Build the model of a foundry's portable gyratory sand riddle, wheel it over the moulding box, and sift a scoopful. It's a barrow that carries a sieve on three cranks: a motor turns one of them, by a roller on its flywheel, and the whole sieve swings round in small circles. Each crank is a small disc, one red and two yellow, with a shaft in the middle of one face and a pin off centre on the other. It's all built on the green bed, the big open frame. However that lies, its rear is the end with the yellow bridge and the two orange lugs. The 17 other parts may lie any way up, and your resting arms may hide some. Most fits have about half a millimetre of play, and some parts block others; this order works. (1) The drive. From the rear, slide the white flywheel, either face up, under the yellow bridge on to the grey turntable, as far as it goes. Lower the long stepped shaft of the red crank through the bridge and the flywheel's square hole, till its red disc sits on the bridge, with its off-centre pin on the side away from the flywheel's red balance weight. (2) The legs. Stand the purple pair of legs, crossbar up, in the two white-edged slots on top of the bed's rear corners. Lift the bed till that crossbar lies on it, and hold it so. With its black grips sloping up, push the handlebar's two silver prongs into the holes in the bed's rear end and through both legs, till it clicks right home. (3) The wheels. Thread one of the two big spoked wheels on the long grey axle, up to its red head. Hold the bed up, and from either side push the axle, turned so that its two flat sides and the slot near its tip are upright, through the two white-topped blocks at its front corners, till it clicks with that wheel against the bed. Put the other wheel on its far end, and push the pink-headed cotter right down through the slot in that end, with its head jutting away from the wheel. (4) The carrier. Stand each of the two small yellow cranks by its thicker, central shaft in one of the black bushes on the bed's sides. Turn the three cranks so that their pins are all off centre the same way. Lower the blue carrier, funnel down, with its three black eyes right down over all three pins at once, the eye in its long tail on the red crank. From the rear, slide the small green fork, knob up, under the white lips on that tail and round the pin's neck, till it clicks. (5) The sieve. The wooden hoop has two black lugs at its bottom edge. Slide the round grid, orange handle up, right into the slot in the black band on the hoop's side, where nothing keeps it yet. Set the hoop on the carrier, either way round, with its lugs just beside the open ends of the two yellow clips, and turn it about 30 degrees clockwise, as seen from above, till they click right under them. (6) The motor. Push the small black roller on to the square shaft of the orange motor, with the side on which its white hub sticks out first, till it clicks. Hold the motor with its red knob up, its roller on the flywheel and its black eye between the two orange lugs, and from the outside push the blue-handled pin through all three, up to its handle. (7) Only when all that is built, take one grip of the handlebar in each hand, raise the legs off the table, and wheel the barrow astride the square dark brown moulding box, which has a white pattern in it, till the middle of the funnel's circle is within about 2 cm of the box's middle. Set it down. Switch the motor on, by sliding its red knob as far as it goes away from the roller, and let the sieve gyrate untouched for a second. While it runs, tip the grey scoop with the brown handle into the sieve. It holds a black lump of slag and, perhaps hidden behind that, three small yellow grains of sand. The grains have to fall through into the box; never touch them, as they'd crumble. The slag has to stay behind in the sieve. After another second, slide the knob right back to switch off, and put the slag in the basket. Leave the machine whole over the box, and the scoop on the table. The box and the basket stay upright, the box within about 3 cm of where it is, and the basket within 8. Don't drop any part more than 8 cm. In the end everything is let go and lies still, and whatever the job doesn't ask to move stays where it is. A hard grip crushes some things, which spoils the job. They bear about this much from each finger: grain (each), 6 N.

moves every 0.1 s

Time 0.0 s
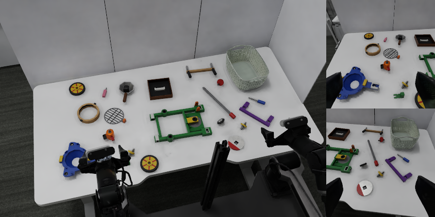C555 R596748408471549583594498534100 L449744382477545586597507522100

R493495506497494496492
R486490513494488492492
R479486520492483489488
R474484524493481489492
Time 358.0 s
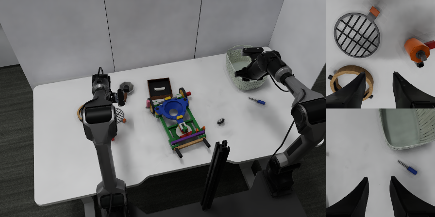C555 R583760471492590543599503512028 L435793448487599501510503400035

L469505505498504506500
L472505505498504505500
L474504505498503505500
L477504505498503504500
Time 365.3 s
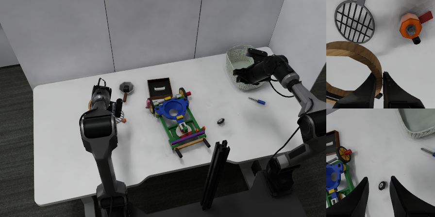C555 R574753462471586542595531500028 L433786443475594525485522404008

R482489472495504515500 L524484495514509502493
R481487470494504517500 L526483496515510501493
R479486467493504519500 L529481494517511501493
R483489472494503515500 L523485496514509500493
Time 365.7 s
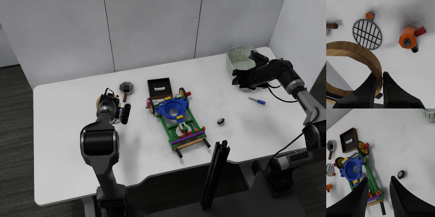C555 R568748454458581541587549493028 L441779440478588542475537411008

R481488471493503516500 L525484496515510499493
R478486467492503518500 L529481494517512498493
R483490473493502514500 L523486496513509499493
R481488470492501515500 L525484496515510498493
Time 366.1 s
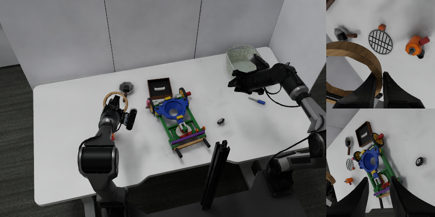C555 R562744447447576539578561486028 L448774437483581556467549419008

R478486467490501518500 L529481494517511497493
R483490472492500514500 L524485496513510497493
R481488470491499515500 L526484496514510496493
R479486466489499517500 L530481494516512495493
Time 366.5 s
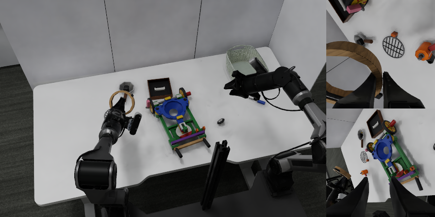C555 R556739440435568534565573479028 L456768435492571570461562432008

R483489471491498513500 L525486495513510495493
R481488469490498514500 L527483495514511495493
R479486466488497516500 L531480493516512494493
R476483461485496519500 L537476490518514492493
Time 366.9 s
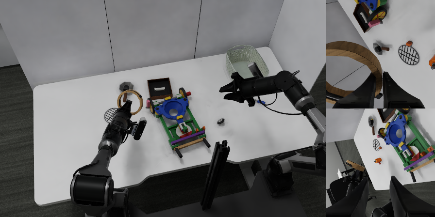C555 R550735432424559527552581471028 L464762432505559580457574448008

R474481460483495520500 L540473489519516490493
R475482460482493519500 L540472488518517490493
R476482460482492518500 L540472488517517489493
R484488470487494512500 L529481492512513492493
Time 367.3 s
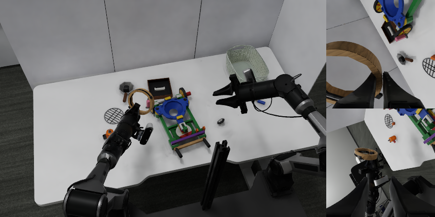C555 R542729422412545515536584458028 L475754428522541588458586470008

R485488471486493511500 L531481490510515492493
R483487468484492512500 L535479488511516491493
R486489472487493510500 L529483489508513492493
R486489472486492509500 L531482488509515492493
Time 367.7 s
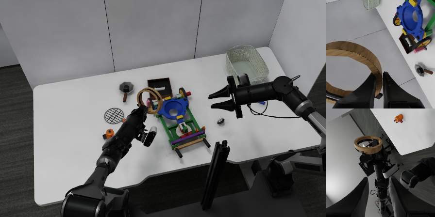C555 R537725416407537505529582450028 L482748426535531588461591484008

R485488471484491509500 L534479486509516490493
R487491474486492508500 L531483487507514492493
R486491474484491507500 L533481486507516491493
R485491472482489508500 L535479485507517491493
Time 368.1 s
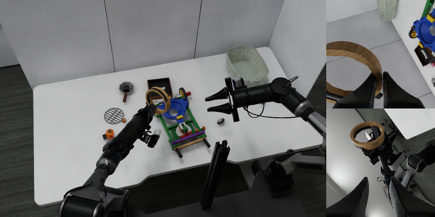C555 R533720408404526494525577441028 L492741422550519584467594498008

R488493476485491506500 L530482487506515492493
R493496483490493504500 L532481486506517491493
R497500489494496501500 L536478485506519490493
R499502492496497500500 L531480486505516492493
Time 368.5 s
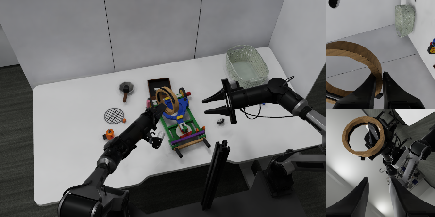C555 R530718405403521488524573436028 L500735419563509577475596509008

R500503492497497500500 L531481487504516492493
R500503493497497500500 L529482487503516493493
R500503493497497500500 L529482487502516493493
R500502494498497500500 L522487490501513494493
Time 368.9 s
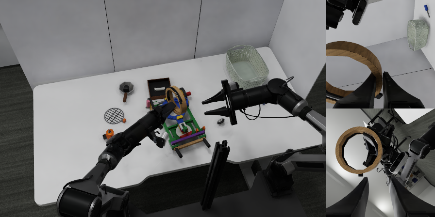C555 R530718404403521486525572435028 L508729415575500567484597518008

R500501496 L519490491501512495493
R500501498 L518492491501511496493
L517491492500510496493
L515492492500509496493
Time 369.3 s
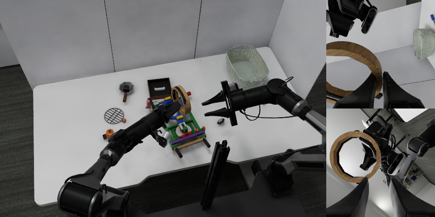C555 R530718403403521485526571434028 L512727414579498561488597520008

L514494493500509496493
L513494493500508496493
L513494493500508497493
L513494493500508497493
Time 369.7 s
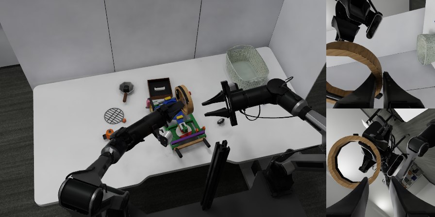C555 R530718403403521484526571434028 L515725413582495557491597521008

L511496494499507497493
L509498494499506498493
L507499495499505498493
L506499496499504498493
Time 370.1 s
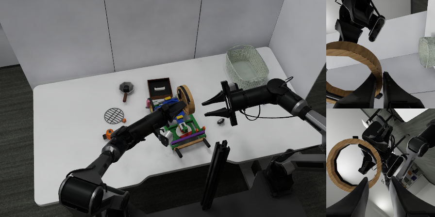C555 R530718403403521484526571435028 L516724412584494554493597521008

L505499496499504498493
L505499496499504498493
L504499497499503499493
L503500498
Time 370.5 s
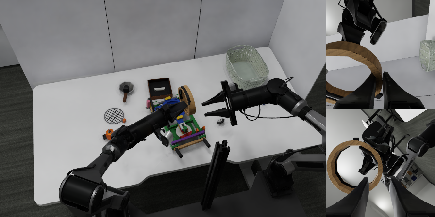C555 R530718403403521484526571435028 L517724412585494552495598521008

hold
hold
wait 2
R492503499
R486505498
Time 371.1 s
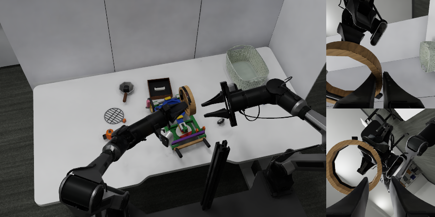C555 R529719402404521482527571435028 L518724411586494551495598520008

R485506499
R486505503
R488505503
R489503503
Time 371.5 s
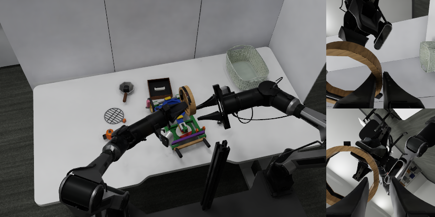C555 R524721401404522481528570434028 L518724411586494551495598520008

R491502503
R492502503
R492501503
R491501503
